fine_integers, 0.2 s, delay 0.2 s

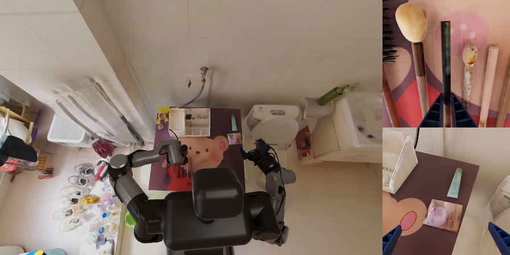R 343 -301 166, 78 25 -57, 29 -96 -2, 101. L 285 118 31, 1 0 -100, -2 -100 0, 8. Camera 36 49 1273, 37 -2 -93, -7 -100 -1
34348,-30101,16632,-26311,-3846,-13643,10100,28464,11829,3113,31374,-374,80,779

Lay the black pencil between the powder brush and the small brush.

34348,-30101,16632,-26311,-3846,-13643,10100,28347,11782,1425,31387,-429,19,0
